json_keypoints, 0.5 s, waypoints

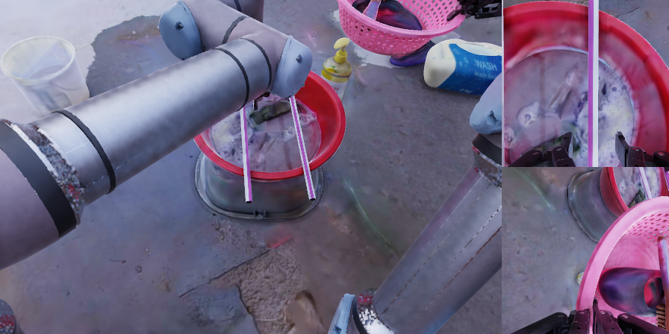R 731 -493 446, 22 39 -90, 40 80 45, 5. L 581 -3 327, 0 0 -100, -3 100 0, 53. Camera 72 2 897, 51 -3 -86, -3 -100 1
{"right": {"points": [705.0, -539.1, 553.7, 726.3, -502.6, 440.8, 736.4, -482.6, 451.9]}, "left": {"points": [581.2, -2.9, 446.6, 579.7, 33.8, 326.7, 581.9, -39.0, 326.5]}}

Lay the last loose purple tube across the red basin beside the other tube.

{"right": {"points": [615.4, -407.9, 559.0, 637.2, -371.6, 446.2, 645.4, -355.2, 454.9]}, "left": {"points": [577.1, 128.4, 553.6, 576.4, 154.3, 424.7, 579.5, 49.4, 448.5]}}
